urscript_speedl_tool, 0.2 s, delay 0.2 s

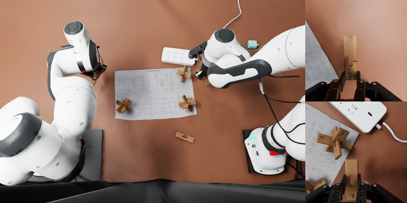R 267 1006 488, 0 100 1, 83 0 55, 27. L -270 998 510, 1 100 3, -93 0 38, 27. Camera 1102, 1 94 33, 100 -1 0

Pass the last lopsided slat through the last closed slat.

speedl(in_tool([0.002, 0.000, -0.001, 0.00, 0.00, 0.00]), a=5) # right
rq_move(254) # right
speedl(in_tool([0.002, 0.001, 0.002, -0.02, 0.02, -0.01]), a=5) # left
rq_move(254) # left
